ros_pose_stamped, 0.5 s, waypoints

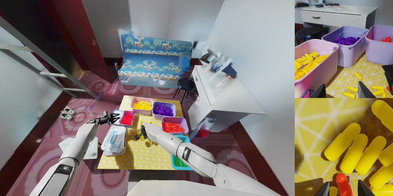R 456 78 30, -1 2 -100, 86 51 1, 30. L 554 317 254, 37 -92 -9, -93 -37 -1, 34. Base. Camera 159 61 1003, 63 0 -78, 0 -100 0
right_pose: {position: {x: 0.4564, y: 0.0782, z: 0.0303}, orientation: {x: -0.497, y: -0.868, z: -0.008, w: 0.008}}
right_gripper: {position: 0.0299}
left_pose: {position: {x: 0.5538, y: 0.3166, z: 0.2540}, orientation: {x: 0.608, y: -0.416, z: 0.563, w: 0.375}}
left_gripper: {position: 0.0337}
base: {forward: 0.0000, left: 0.0000, turn_left: 0.000}

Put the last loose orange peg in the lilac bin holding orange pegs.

right_pose: {position: {x: 0.4563, y: 0.0732, z: 0.0125}, orientation: {x: -0.500, y: -0.866, z: -0.001, w: -0.001}}
right_gripper: {position: 0.0297}
left_pose: {position: {x: 0.5539, y: 0.3168, z: 0.2540}, orientation: {x: 0.608, y: -0.416, z: 0.563, w: 0.374}}
left_gripper: {position: 0.0350}
